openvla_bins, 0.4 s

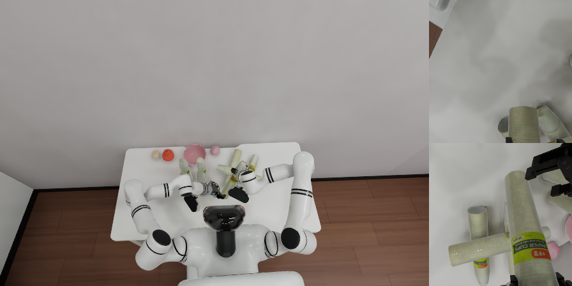R 127 155 1238, -2 2 100, -91 -42 -1, 50. L 31 265 1289, 49 23 84, -57 -65 51, 59. Camera 1406, -2 -52 -85

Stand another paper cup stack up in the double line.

128 128 128 128 128 128 181 141 133 148 128 128 128 255
